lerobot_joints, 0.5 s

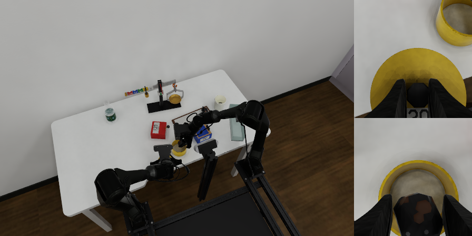R joints 44 100 -53 25 27 -50, 245 -24 88, 13 41 -90, 95 -31 -1, 39. L joints -75 76 -31 52 42 -97, 163 95 126, 55 -17 -82, -31 -95 -1, 18. Camera -316 243 1181, 53 -23 -81, -40 -92 0
{"right_j1.pos": 44.1, "right_j2.pos": 100.0, "right_j3.pos": -53.1, "right_j4.pos": 24.5, "right_j5.pos": 27.4, "right_j6.pos": -50.4, "right_grip.pos": 40, "left_j1.pos": -75.2, "left_j2.pos": 75.9, "left_j3.pos": -31.0, "left_j4.pos": 52.1, "left_j5.pos": 42.4, "left_j6.pos": -96.9, "left_grip.pos": 18}

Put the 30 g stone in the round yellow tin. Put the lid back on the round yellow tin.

{"right_j1.pos": 44.6, "right_j2.pos": 108.8, "right_j3.pos": -52.0, "right_j4.pos": 36.2, "right_j5.pos": 18.5, "right_j6.pos": -62.7, "right_grip.pos": 23, "left_j1.pos": -75.2, "left_j2.pos": 75.9, "left_j3.pos": -31.0, "left_j4.pos": 52.1, "left_j5.pos": 42.4, "left_j6.pos": -96.9, "left_grip.pos": 4}
